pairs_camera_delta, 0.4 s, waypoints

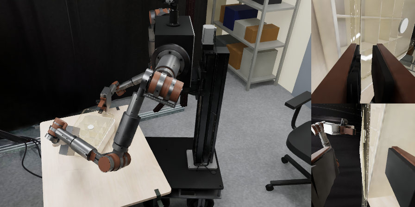R -353 35 1813, -22 61 -76, -9 76 64, 43. L -414 207 1523, 16 19 97, 18 -97 17, 9. Base. Camera 1153, 0 -83 -56

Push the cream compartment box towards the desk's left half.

R: position x=-1 y=+5 z=-5 grip=-6 | L: position x=-2 y=+1 z=+0 rotation rx=-3.8 ry=+0.1 rz=+1.0 grip=-1 | base forward=+0 left=+0 turn_left=+0.0
